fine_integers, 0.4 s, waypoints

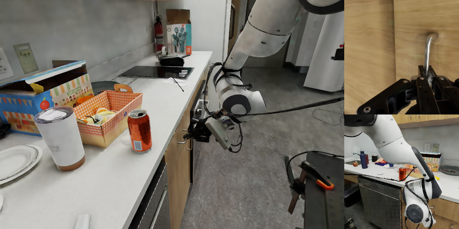R 651 -122 82, 77 26 -58, 55 18 82, 8. Camera 307 501 571, 49 -74 -47, -84 -54 -4
65107,-12217,8212,14058,19404,10049,800

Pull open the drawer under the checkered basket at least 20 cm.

56937,-14833,8269,14533,20043,9234,0
